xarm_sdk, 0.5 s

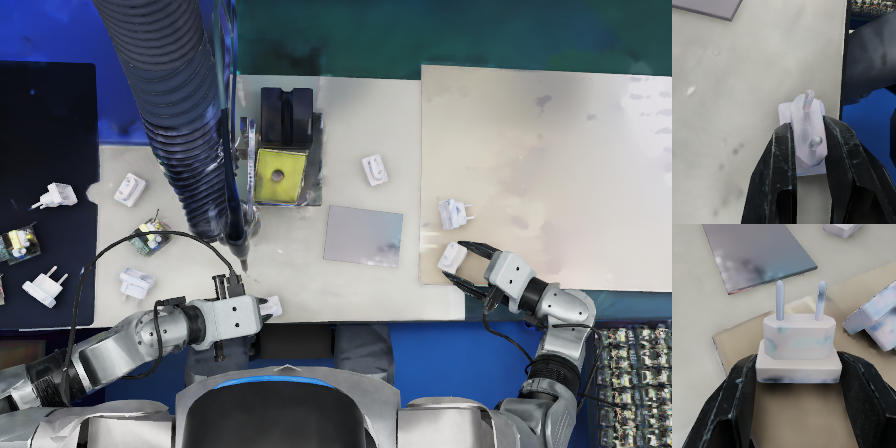R 175 -246 14, 44 75 -49, 86 -51 -1, 43. L 109 35 20, 13 -76 -64, -98 -18 1, 13. Camera 142 -4 857, 10 -8 -99, -1 -100 8
right.set_servo_cartesian([175.2, -245.5, 14.0, -179.1, -60.6, 58.5])
right.set_gripper_position(447)
left.set_servo_cartesian([108.6, 34.6, 19.7, 179.0, -50.2, -78.9])
left.set_gripper_position(133)

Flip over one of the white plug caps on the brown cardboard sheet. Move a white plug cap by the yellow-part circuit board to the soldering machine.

right.set_servo_cartesian([173.3, -245.4, 12.3, -178.1, -60.2, 57.3])
right.set_gripper_position(428)
left.set_servo_cartesian([108.6, 34.8, 19.7, 179.0, -50.2, -78.9])
left.set_gripper_position(104)
